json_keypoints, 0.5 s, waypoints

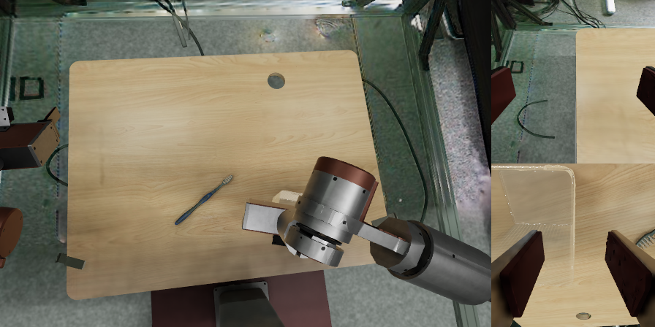R 307 -74 128, 16 -8 -98, 26 97 -4, 41. L 546 415 144, 73 0 -68, 0 -100 0, 84. Base. Camera 297 53 749, 18 -11 -98, -10 -99 9
{"right": {"points": [287.9, -63.9, 246.0, 298.8, -103.6, 129.2, 314.5, -44.3, 126.6]}, "left": {"points": [458.0, 415.2, 225.4, 546.0, 363.0, 143.9, 546.0, 467.0, 143.7]}, "base": [0.0, 0.0, 0.000]}

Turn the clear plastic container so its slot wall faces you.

{"right": {"points": [292.0, -66.1, 219.4, 303.8, -102.8, 102.5, 318.1, -50.0, 100.2]}}
